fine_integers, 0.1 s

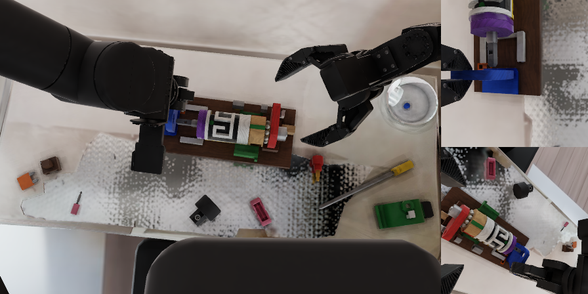R 356 -51 160, -19 58 -79, 88 46 14, 100. L 391 147 64, 28 -1 -96, 4 100 0, 12. Camera 135 36 855, 21 2 -98, 9 -100 0
35558,-5147,15969,-12875,-22551,-5954,10034,39128,14736,6416,587,28623,-18,1217

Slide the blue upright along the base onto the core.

35564,-5141,15971,-12864,-22552,-5981,10020,38779,13836,6313,625,28696,-116,0
